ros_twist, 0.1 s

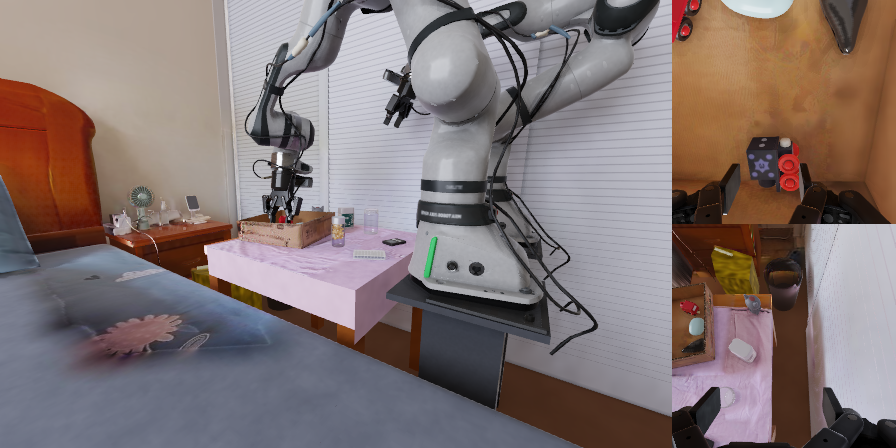R 350 -276 395, 48 -2 -88, -2 -100 1, 89. L 531 145 55, -3 18 -98, -98 -18 0, 56. Camera -120 759 234, 56 -80 -19, -82 -57 0

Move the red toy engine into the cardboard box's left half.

right_twist: {linear: {x: 0.000, y: 0.000, z: 0.000}, angular: {x: 0.00, y: 0.00, z: 0.00}}
right_gripper: {position: 0.089}
left_twist: {linear: {x: 0.079, y: -0.106, z: 0.232}, angular: {x: -0.27, y: 0.02, z: -0.65}}
left_gripper: {position: 0.065}
